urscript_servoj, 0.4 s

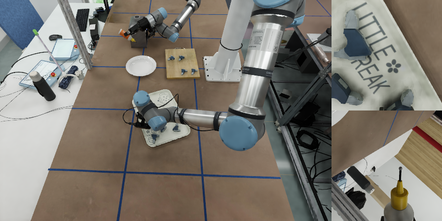R joints 35 -45 66 -3 71 -104, 675 -16 268, 77 61 -16, -33 61 72, 37. L joints -55 -100 -80 -134 -136 -136, 501 487 22, -4 -24 -97, 99 -16 -1, 38. Camera 393 1134 1015, 1 -59 -81, -100 -2 0
servoj([0.6104, -0.7871, 1.1600, -0.0445, 1.2351, -1.8200]) # right
rq_move(149) # right
servoj([-0.9605, -1.7435, -1.3877, -2.3357, -2.3745, -2.3682]) # left
rq_move(145) # left

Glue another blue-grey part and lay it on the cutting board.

rq_move(254) # right
servoj([-0.9996, -1.7877, -1.6075, -1.9610, -2.3900, -1.9196]) # left
rq_move(254) # left
